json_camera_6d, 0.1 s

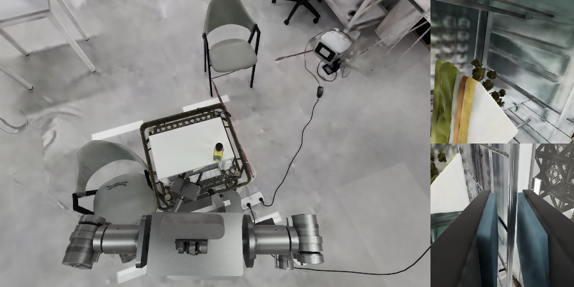R -28 289 1266, -45 -64 62, 10 65 75, 9. L -123 162 1217, 40 -87 28, 90 32 -28, 82. Camera 1412, 2 -34 -94
{"right": {"position": [-0.028, 0.289, 1.266], "rotation": [0.889, -0.397, 0.227, 0.101, 0.653, 0.750], "gripper": 0.009}, "left": {"position": [-0.123, 0.162, 1.217], "rotation": [-0.150, -0.364, -0.919, 0.905, 0.324, -0.276], "gripper": 0.082}}

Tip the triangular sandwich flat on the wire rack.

{"right": {"position": [-0.028, 0.289, 1.266], "rotation": [0.889, -0.398, 0.227, 0.101, 0.653, 0.751], "gripper": 0.000}, "left": {"position": [-0.125, 0.150, 1.222], "rotation": [-0.160, -0.330, -0.930, 0.910, 0.317, -0.269], "gripper": 0.082}}
